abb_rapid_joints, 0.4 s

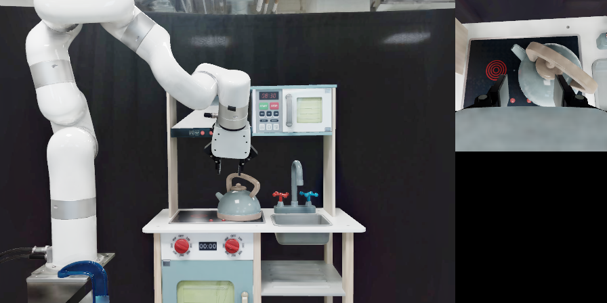R joints 15 -12 0 41 44 56 -98, 353 225 150, -7 58 -81, 100 -1 -9, 52. Camera 377 -864 248, -3 100 -4, 100 3 -1
MoveAbsJ [15.4,-12.5,0.4,40.9,43.6,56.5,-98.2], vmax, fine, tool0;
g_MoveTo 52.3;

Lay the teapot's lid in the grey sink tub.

MoveAbsJ [22.0,-11.5,0.9,37.2,34.8,43.1,-76.3], vmax, fine, tool0;
g_MoveTo 53.4;
